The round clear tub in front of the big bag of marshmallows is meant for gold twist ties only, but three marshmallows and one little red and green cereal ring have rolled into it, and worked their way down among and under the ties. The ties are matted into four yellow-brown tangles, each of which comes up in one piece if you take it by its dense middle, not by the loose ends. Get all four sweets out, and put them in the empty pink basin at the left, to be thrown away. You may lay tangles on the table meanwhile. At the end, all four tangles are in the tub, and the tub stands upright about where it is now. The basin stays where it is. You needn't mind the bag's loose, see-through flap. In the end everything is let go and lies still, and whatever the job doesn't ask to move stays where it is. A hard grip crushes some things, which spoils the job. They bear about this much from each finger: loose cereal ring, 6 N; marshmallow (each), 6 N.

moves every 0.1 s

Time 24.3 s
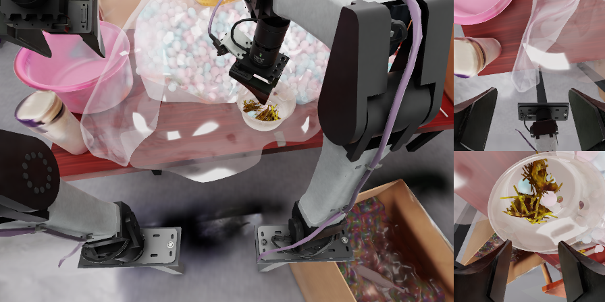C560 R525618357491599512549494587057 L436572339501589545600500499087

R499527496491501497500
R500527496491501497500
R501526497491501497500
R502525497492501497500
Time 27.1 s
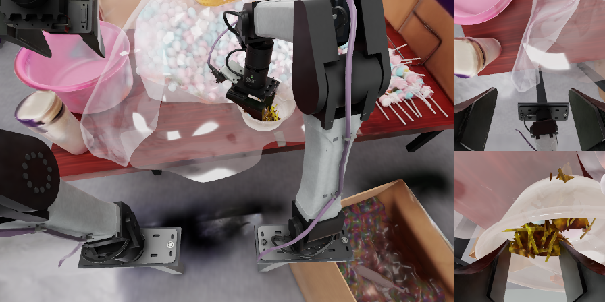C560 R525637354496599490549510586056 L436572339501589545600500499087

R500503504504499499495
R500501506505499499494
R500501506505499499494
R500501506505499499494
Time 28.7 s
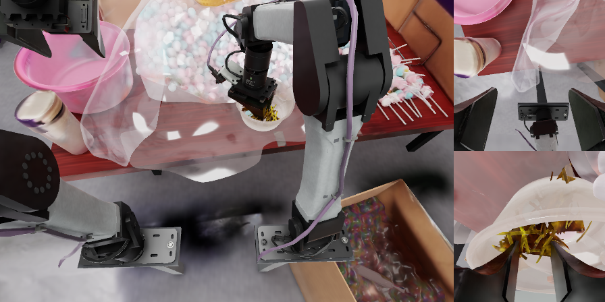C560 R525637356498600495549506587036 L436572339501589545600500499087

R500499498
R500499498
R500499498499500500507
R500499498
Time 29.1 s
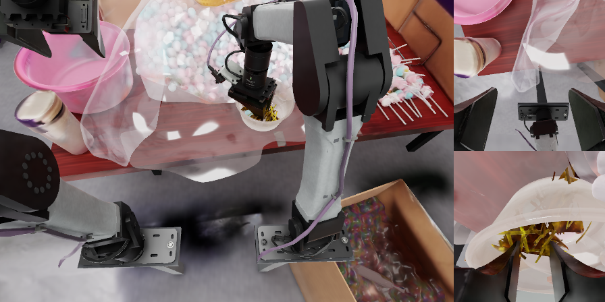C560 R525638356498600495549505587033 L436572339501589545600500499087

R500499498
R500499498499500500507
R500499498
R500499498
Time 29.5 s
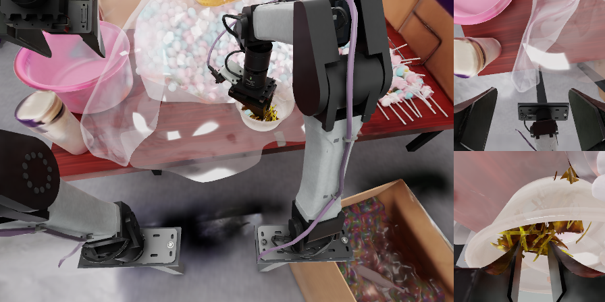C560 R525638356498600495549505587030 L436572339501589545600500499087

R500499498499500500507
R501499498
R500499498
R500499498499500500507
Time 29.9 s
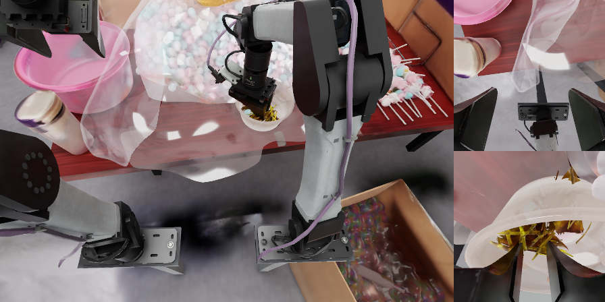C560 R525638356498600495549506587027 L436572339501589545600500499087

R500499498
R501499498
R500499498499500500507
R501499498
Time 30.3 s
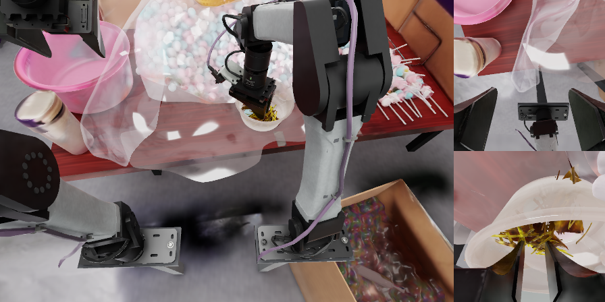C560 R525638356498600495549506587024 L436572339501589545600500499087

hold
R500499499499500500507
hold
hold
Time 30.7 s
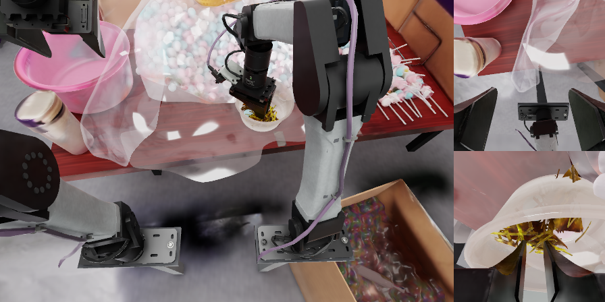C560 R525637356498600494549506587021 L436572339501589545600500499087

R500500499500500500507
hold
hold
R500501500500500500507
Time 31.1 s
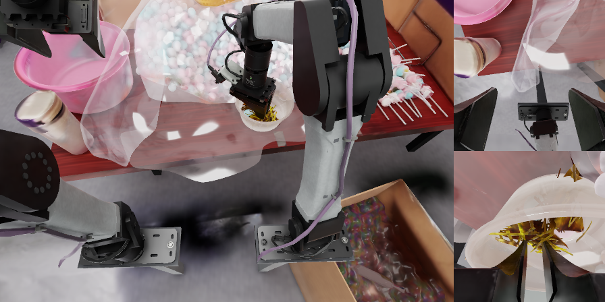C560 R525637355498600494549506587018 L436572339501589545600500499087

hold
hold
R500501500500500500507
hold
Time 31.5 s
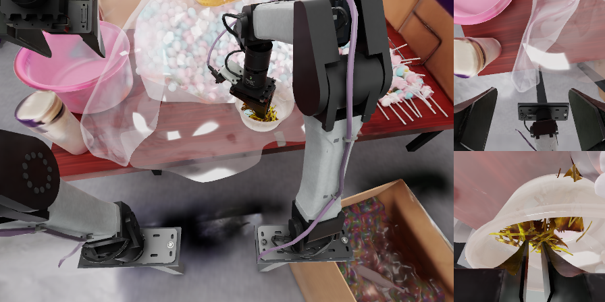C560 R525637355498600494549506587014 L436572339501589545600500499087

hold
R500501500500500500507
hold
hold
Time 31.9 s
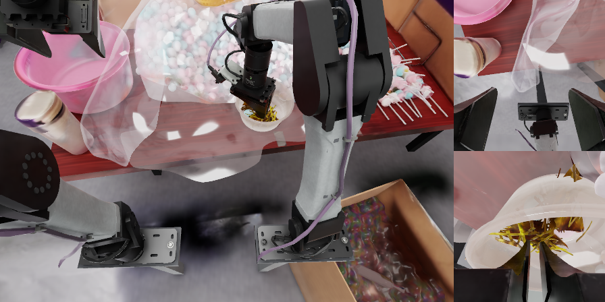C560 R525637355498600494549506587011 L436572339501589545600500499087

R500500500500500500507
hold
hold
R500500500500500500507
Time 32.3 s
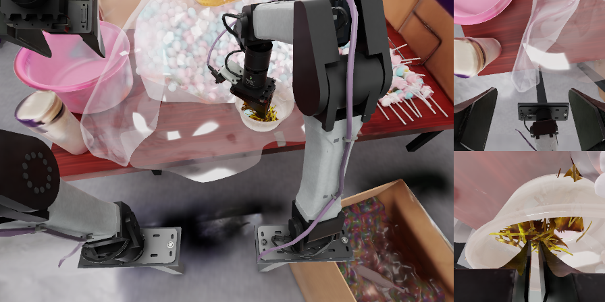C560 R525637355498600494549506587008 L436572339501589545600500499087

hold
hold
R500500500500500500507
hold
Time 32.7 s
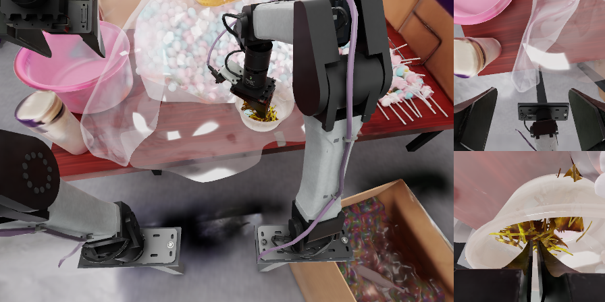C560 R525637355498600494549506587005 L436572339501589545600500499087

hold
R500500500500500500507
hold
hold
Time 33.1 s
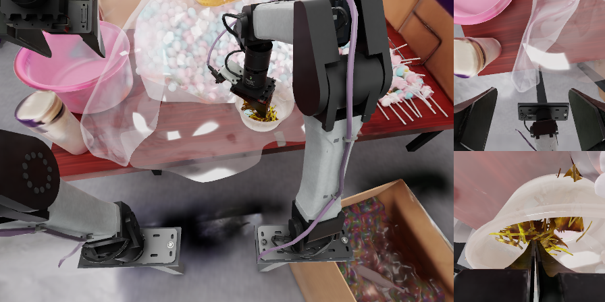C560 R525637355498600494549506587001 L436572339501589545600500499087

R500500500500500500507
hold
hold
hold
R500494502502500501520
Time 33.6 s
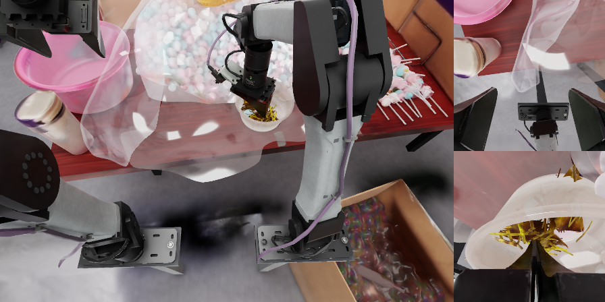C560 R525637355498600494549506587003 L436572339501589545600500499087

R500488504504500501520
R500479505507500502514
R500471506510500503500
R501458506515501504500
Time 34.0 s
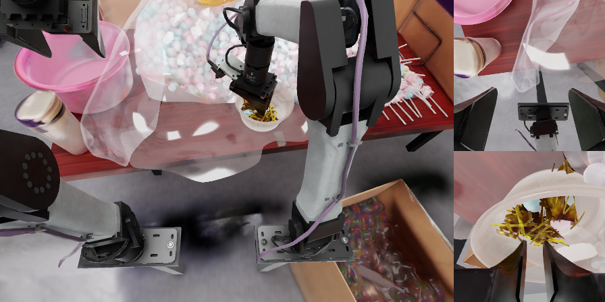C560 R524632357496600500549502587020 L436572339501589545600500499087

R501449504517501505500
R502452502516501505500
R503459500514501504500
R503479499507501502500
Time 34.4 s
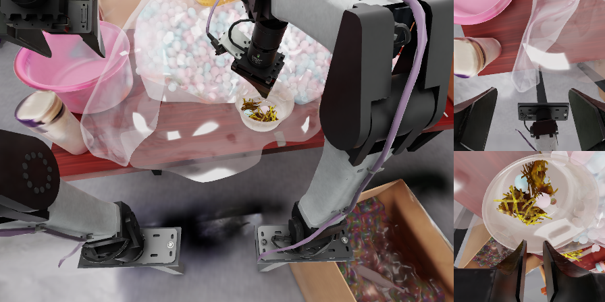C560 R524616358491598519549488586020 L436572339501589545600500499087

R503493499
R503501499
R503502499
R503502500
R503502500
R503502500
R502502500
R501502500
R501502500
hold
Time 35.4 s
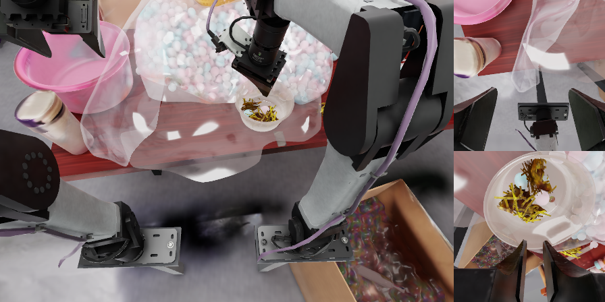C560 R524615358491598519549488586020 L436572339501589545600500499087

hold
hold
hold
R513501502501506501510 L512505504500499499488
R526501503501513502510 L524510507500498498488
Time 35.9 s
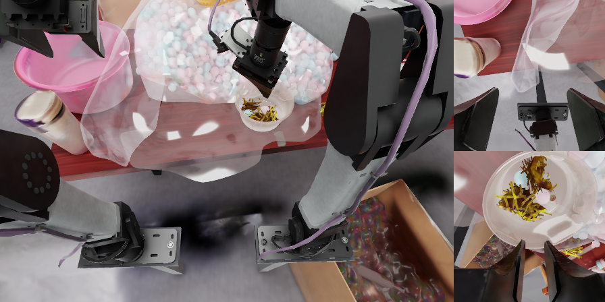C560 R526616357491598518552489585026 L437573339501589545600500498080

R546500506503523504517 L543519513500496497479
R557497510505530505511 L554523517501492496487
R566495511507535506507 L562524522504489496480
R570493515509538507500 L564524525505485496487
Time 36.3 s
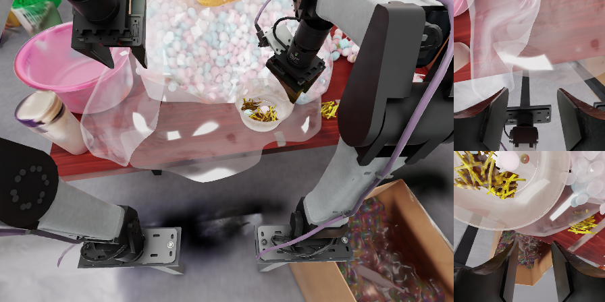C560 R547618356495598519578492562040 L457582342506591541600496495055

R571493516510539507500 L565525528506483495480
R572494517510539507500 L566527532505482494487
R572494521510539506500 L567532534504482494492
R574495525510539506500 L568534535503482494500
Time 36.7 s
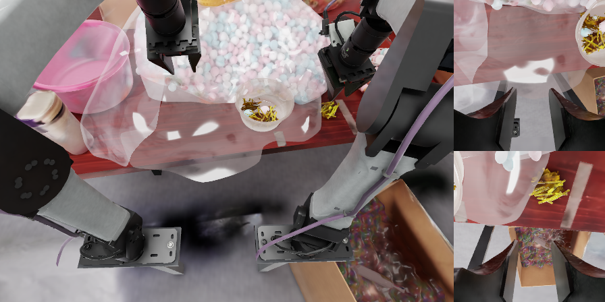C560 R573617356499597525597495522040 L481590349507590543600491503039

R570498526509537505500 L569534533503483494500
R566500523508535505500 L569532533504483494500
R552499521507528504500 L571527534505484494500
R542498520507523503500 L573522536507484493500
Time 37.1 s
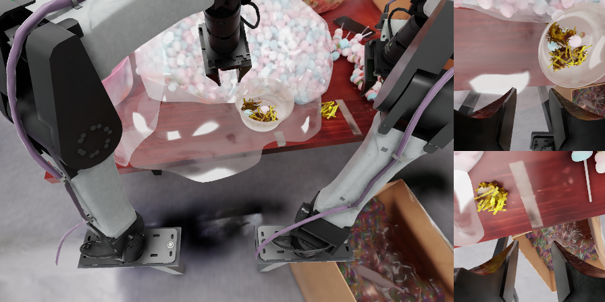C560 R594618358505596529599499485040 L504604355505591541598488513039

R524498517505514502500 L567522534507485493500
R511498514504507501500 L561525530506486493500
R503498512503502500500 L544528524503488497500
R502499510 L533529519501491500500
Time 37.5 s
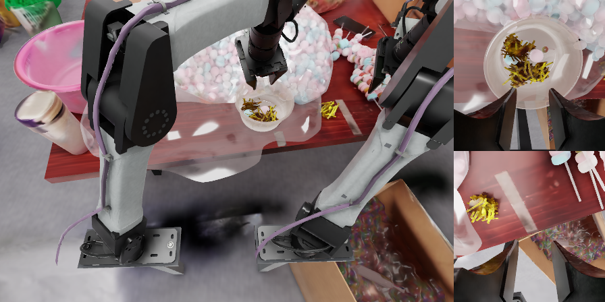C560 R598618359507595530597501475040 L523613361506590543596484521039

R502499510 L520530514499494503500
R503499510 L512530510498496505500
R503499510 L506520507499496504500
R502499508 L502510505500497503500
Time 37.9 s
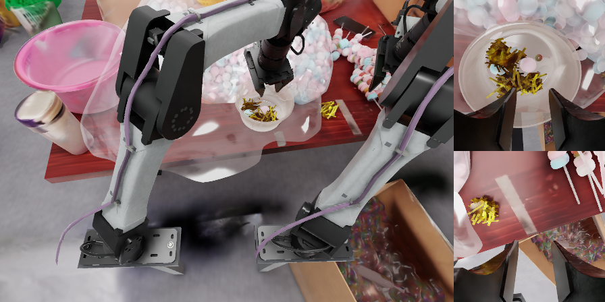C560 R599618361507595531597501475040 L528622364503592540596487524039

R501500505 L500502503501497502500
R501499504 L499500503502498502500
R501499504 L499501502501498502500
R500499503 L499501502501498502500
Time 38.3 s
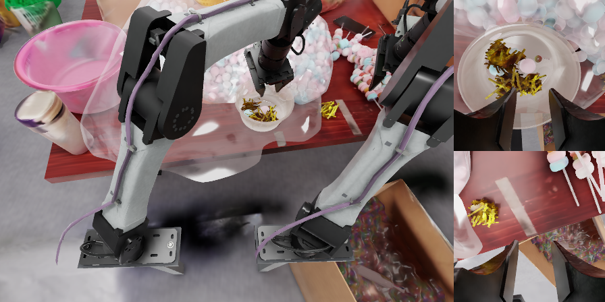C560 R599617361507595531597501475040 L528622364502591540596487524039

R500500502 L499501502
L498502500
L498504499
L498504498
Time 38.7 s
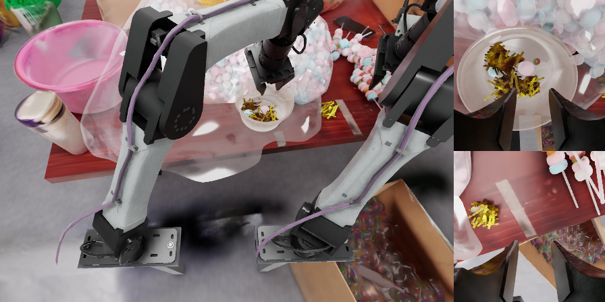C560 R599617362507594532597501475040 L528622365501591542596487526039

L499503498
L499501498
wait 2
L500504499499500501500
L500509499498500502500
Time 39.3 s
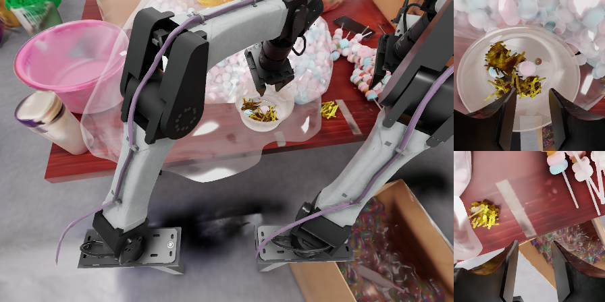C560 R599617362507594532597501475040 L528623365501591541596488526039

L501515499497500503500
L501519498497500503500
L501520499496500503500
L500519499497500503500
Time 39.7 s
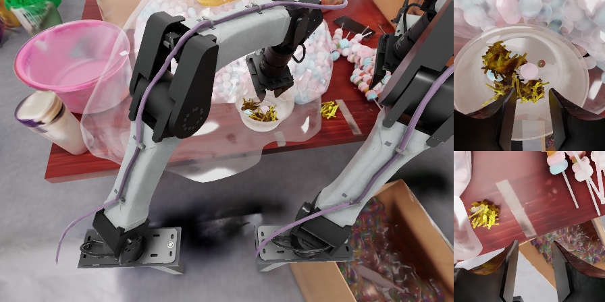C560 R599617362507594532597501475040 L528628364498593538596492526039

L499520500497500503500
L499520500497500503500
L500519500497500503500
L500519500497500503500
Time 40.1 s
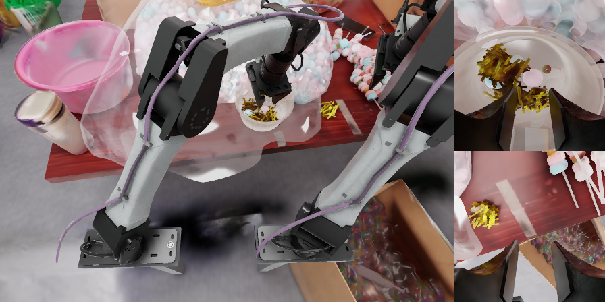C560 R599617362507594532597501475040 L528634364494594534596496526039

L500516501498500502500
L500512501498500502500
L500509501
L500510501
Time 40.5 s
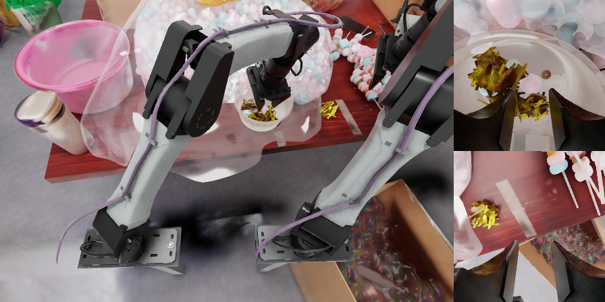C560 R599617362507594532597501475040 L528638364493594533597498526039

L499510500498500502500
L499510500
L498510500
L496508499
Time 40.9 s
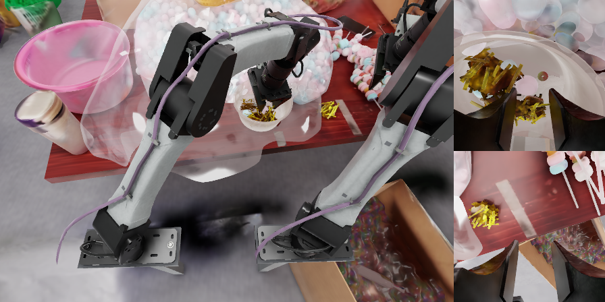C560 R599617362507594532597501475040 L529639364493594532597499526039

L496506499
L496506499
L496505499
L496505499
L496505499
L497504498
L498503498
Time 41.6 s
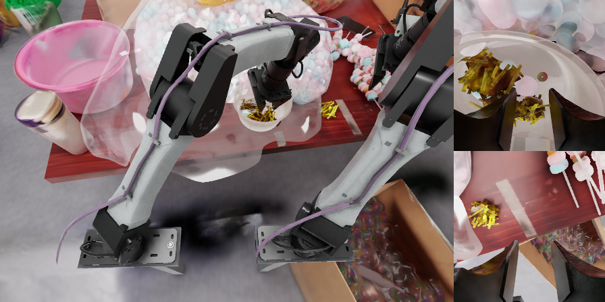C560 R599617362507595532597501475040 L529640364492594532597499526039

L498503498
L498503498
L498503498
L498503498
L498503498
L498503498
L498503498
L498503498
L498502499
L498502499
L498503500499500501495
L498503501499500501495
L499503503499500500493
L501502504
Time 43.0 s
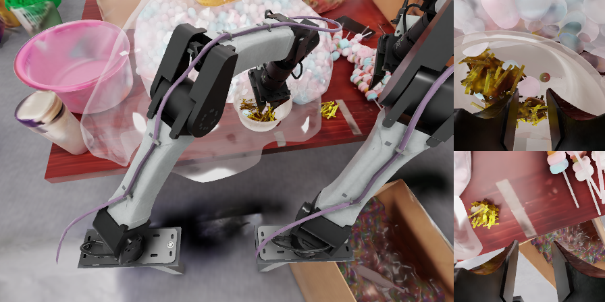C560 R599617362507595532597501475040 L528640364491594532597501526032

L501502505500500499494
L502501505
L503501505500500498494
L504501506
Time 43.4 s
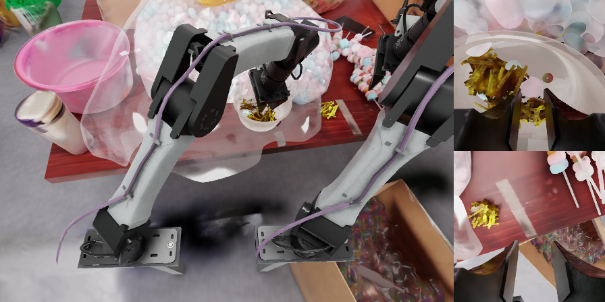C560 R599617362507595532597501475040 L527640363489594531597502526026

L504501506
L505501506501500497500
L505501506501500497500
L505501505501500497500
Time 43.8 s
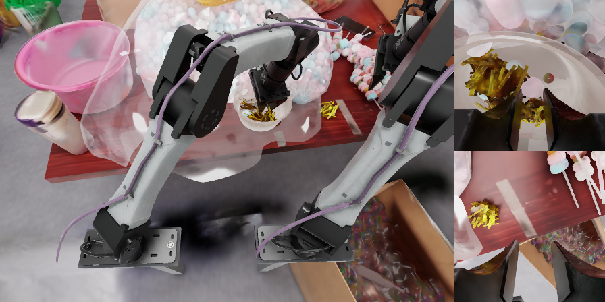C560 R599617362507595532597501475040 L527640363489595531596503526025

L504501505
L504501505
L504501505
L504501505
L504500505
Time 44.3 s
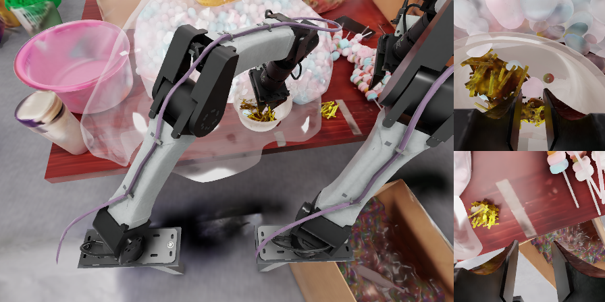C560 R599617362507595532597501475040 L527640363489595530596503526025

L504500505
L504501505
L504500505
L504500505
L504500505
L504500505501500498507
L504500505501500498507
L503501506501500498505
L501501507
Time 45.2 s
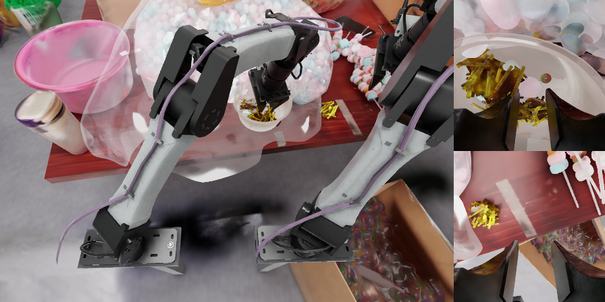C560 R599617362507595532597501475040 L528640364490595530597502526031

L501501507
L500501507
L500500507
L500500507
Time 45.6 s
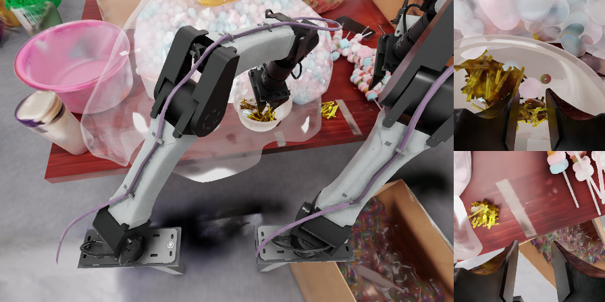C560 R599617362507595532597501475040 L528641364490595529597502526031

L500500507
L501495505
L501495505503500499500
L501495505
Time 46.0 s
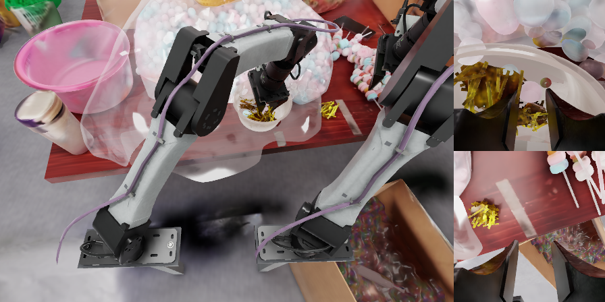C560 R599617362507595532597501475040 L528642364490595529597502526031

L501495505
L501495504
L501495503
L500496501
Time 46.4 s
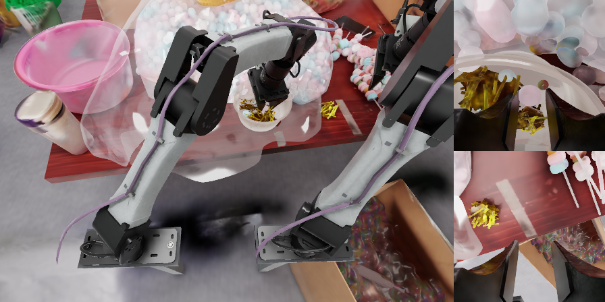C560 R599617362507595532597501475040 L528642366492595531596500527031

L499496497
L499497496
L499496495
L499496496
L499496496
L500496497500501500495
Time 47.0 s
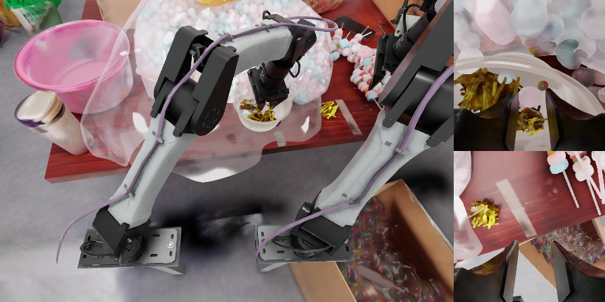C560 R599617362507595532597501475040 L528642366492595531596500527031

L500496497500500500495
L499496497500500501493
L499496498500500501495
L498496498
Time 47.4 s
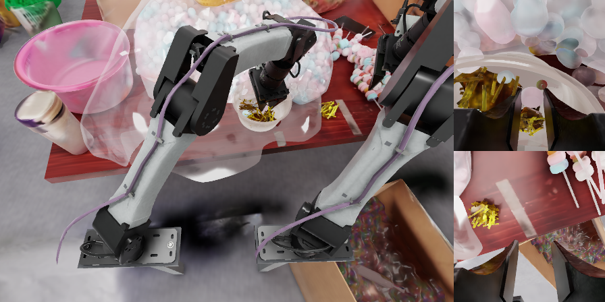C560 R599617362507595532597501475040 L528642366492595531596500526026

L498496499
L499486499501500499500
L500475500503500497500
L501461500505500495500
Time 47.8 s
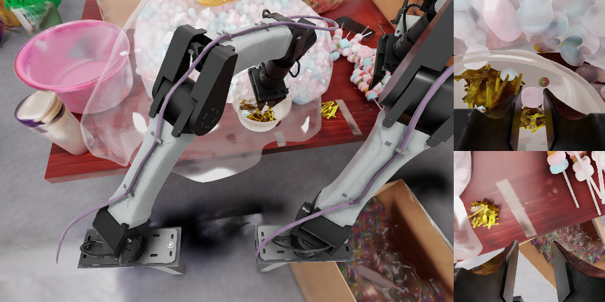C560 R599617362507595532597501475040 L527640366491594532596500527025

L502449500508500492500
L503448500508500491500
L502452499508501492500
L504470501505501494500
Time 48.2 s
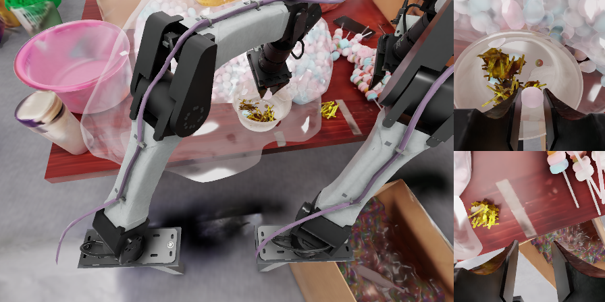C560 R599618362507595532597501475040 L527625366497592539596492526025

L504487500502501496500
L505497501
L505499501
L505499501
L506499501
L506499501
L505499501
L505499501
L504499500
L504499501
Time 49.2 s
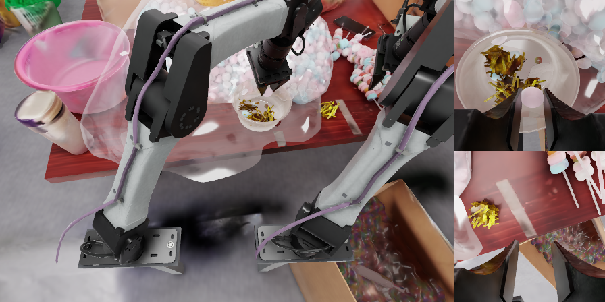C560 R599618362507595532597501475040 L527623365498592540596491526025

L504499501
L503499501
L503499502
L502499502
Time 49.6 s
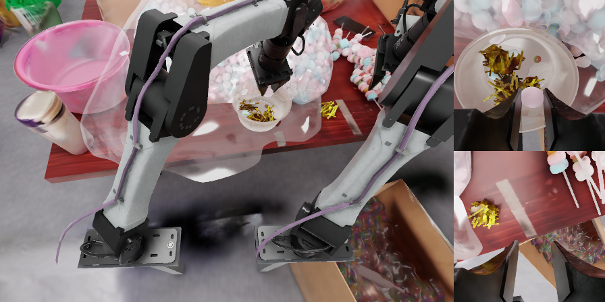C560 R599618362507595532597501475040 L527623365499592539596490526025

L502499502
L501499502
hold
hold
